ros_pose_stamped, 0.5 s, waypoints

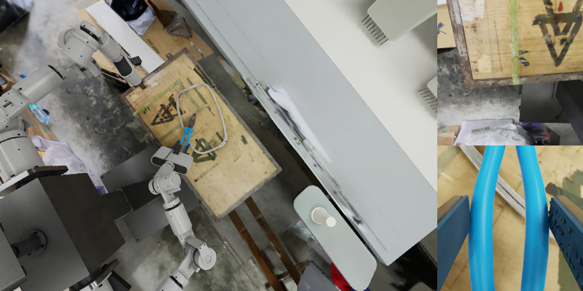R 429 90 73, 44 38 -81, 65 -76 0, 47. L 426 402 270, 0 -2 -100, 5 -100 2, 94. Camera 539 -63 1153, 4 6 -100, 86 -51 0
right_pose: {position: {x: 0.4293, y: 0.0897, z: 0.0727}, orientation: {x: -0.894, y: -0.328, z: -0.286, w: 0.105}}
right_gripper: {position: 0.0473}
left_pose: {position: {x: 0.4265, y: 0.4019, z: 0.2699}, orientation: {x: 1.000, y: 0.023, z: 0.001, w: 0.008}}
left_gripper: {position: 0.0940}

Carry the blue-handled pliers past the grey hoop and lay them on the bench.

right_gripper: {position: 0.0038}
left_pose: {position: {x: 0.4785, y: 0.2378, z: 0.1827}, orientation: {x: 0.974, y: 0.223, z: -0.034, w: 0.018}}
